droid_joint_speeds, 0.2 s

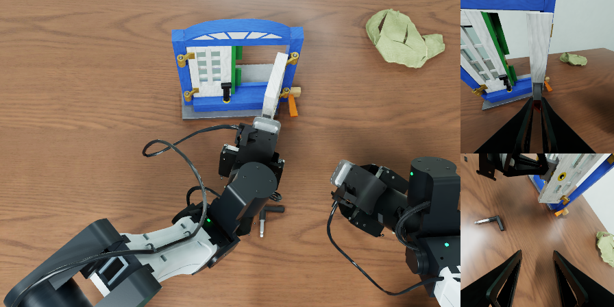R joints 4 58 23 -12 -26 -52, 265 -160 120, 59 47 -66, 79 -50 35, 45. L joints -50 99 37 41 -30 -12, 351 -18 138, 91 -27 -32, -28 -96 0, 10. Camera 34 36 901, 34 0 -94, 0 -100 0

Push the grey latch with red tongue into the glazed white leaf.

[0.00, 0.00, 0.00, 0.00, 0.00, 0.00, 0.49, 0.00, -0.01, -0.01, 0.00, 0.00, 0.00, 1.00]
